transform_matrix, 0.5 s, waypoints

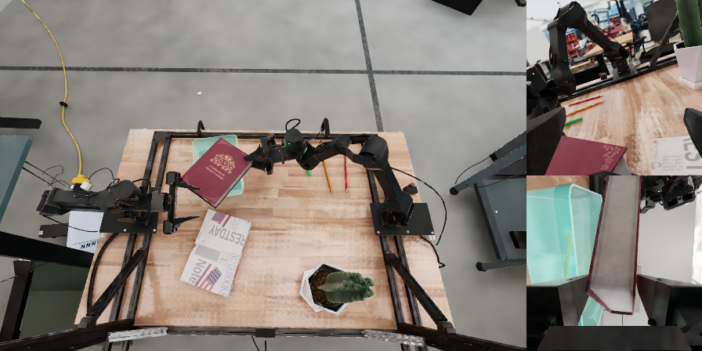R 189 69 114, -18 98 -10, -1 10 99, 44. L -4 217 199, -1 -100 -2, -94 1 -34, 80. Camera -253 10 916, 43 0 -90, 1 -100 0
right matrix: -0.983 -0.010 -0.182 0.189 -0.182 0.100 0.978 0.069 0.008 0.995 -0.100 0.114; gripper: 0.044
left matrix: -0.342 -0.940 -0.007 -0.004 -0.019 0.015 -1.000 0.217 0.940 -0.342 -0.023 0.199; gripper: 0.080

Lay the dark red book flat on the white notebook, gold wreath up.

right matrix: -0.988 0.038 -0.152 0.188 -0.149 0.069 0.986 0.028 0.048 0.997 -0.062 0.146; gripper: 0.000
left matrix: -0.341 -0.940 -0.008 -0.004 -0.020 0.015 -1.000 0.217 0.940 -0.340 -0.024 0.198
